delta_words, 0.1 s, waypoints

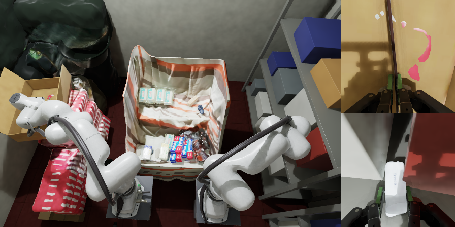R 882 1343 554, 70 71 6, 9 0 -100, 41. L -889 1255 686, -2 99 13, 97 -2 25, 10. Camera 1240, 0 86 51, 100 0 0

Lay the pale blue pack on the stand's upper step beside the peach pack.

R right 2 down 5 near 2 tipnear 1 tipleft 1 close 30 L left 7 down 4 away 6 tipaway 1 tipleft 1 close 10
